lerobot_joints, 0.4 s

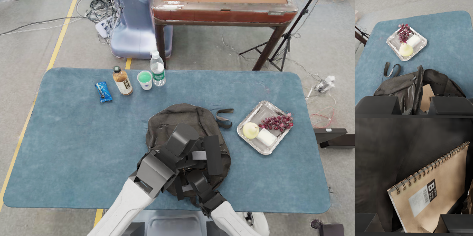R joints 34 91 34 6 15 -74, 332 -128 25, 65 14 -75, 73 16 66, 25. L joints -39 106 112 -51 23 41, 342 -86 265, 26 -72 -65, -96 -10 -27, 8. Camera 206 -7 878, 38 -1 -92, -2 -100 0
{"right_j1.pos": 34.1, "right_j2.pos": 90.6, "right_j3.pos": 34.3, "right_j4.pos": 5.8, "right_j5.pos": 14.5, "right_j6.pos": -73.5, "right_grip.pos": 34, "left_j1.pos": -39.3, "left_j2.pos": 105.9, "left_j3.pos": 112.2, "left_j4.pos": -51.0, "left_j5.pos": 22.9, "left_j6.pos": 41.5, "left_grip.pos": 11}

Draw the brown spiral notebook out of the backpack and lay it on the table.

{"right_j1.pos": 33.9, "right_j2.pos": 90.7, "right_j3.pos": 34.2, "right_j4.pos": 5.6, "right_j5.pos": 13.9, "right_j6.pos": -74.0, "right_grip.pos": 12, "left_j1.pos": -39.3, "left_j2.pos": 105.9, "left_j3.pos": 112.2, "left_j4.pos": -51.0, "left_j5.pos": 22.9, "left_j6.pos": 41.5, "left_grip.pos": 5}
